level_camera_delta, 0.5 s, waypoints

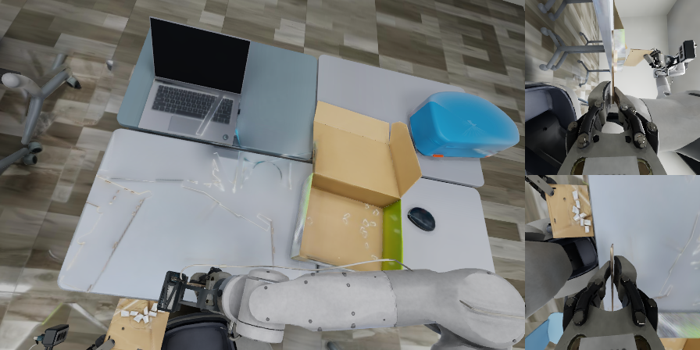R -16 715 1, -48 87 12, 18 -4 98, 3. L -218 851 -129, 77 0 64, 1 -100 -1, 3. Camera 852, 17 91 37, 98 -19 0

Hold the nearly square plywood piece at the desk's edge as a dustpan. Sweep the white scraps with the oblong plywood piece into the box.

R572498493515494522497 L500458519503502497497
